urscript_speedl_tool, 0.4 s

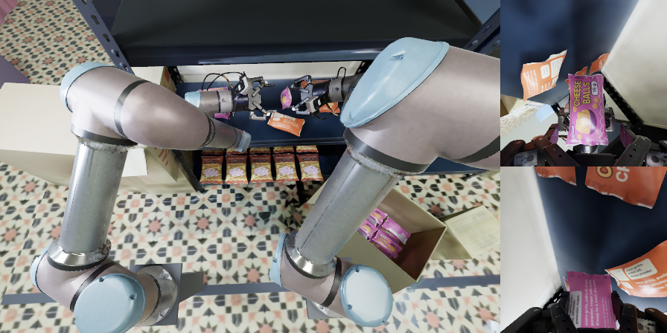R 158 645 603, -76 56 32, 10 59 -80, 61. L 99 604 568, 95 17 25, -10 -60 79, 88. Camera 747, 1 90 43, 100 -1 0

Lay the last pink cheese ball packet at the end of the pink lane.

speedl(in_tool([0.001, -0.001, 0.000, 0.00, 0.00, -0.01]), a=5) # right
rq_move(194) # right
speedl(in_tool([0.000, -0.001, -0.001, 0.00, 0.00, 0.00]), a=5) # left
rq_move(1) # left
